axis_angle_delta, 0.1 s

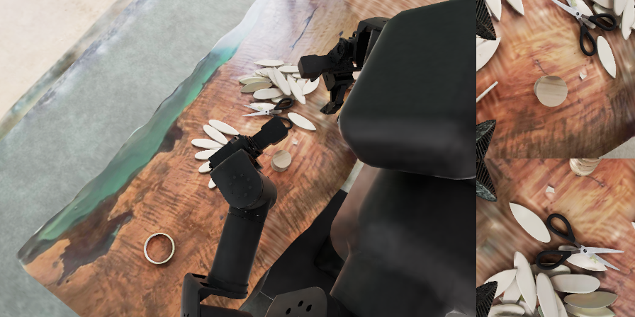R 191 -305 90, 15 13 -98, 69 -72 1, 95. L 233 -29 105, -13 -29 -95, -92 40 0, 95. Camera 156 193 985, 14 -23 -96, -85 -53 0

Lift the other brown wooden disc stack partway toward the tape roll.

right position: -1.8 -6.3 0.0; rotation: -0.08 0.14 -0.99 11.1; gripper: 9.4
left position: -3.2 -4.5 -0.9; rotation: 0.29 -0.17 -0.94 13.0
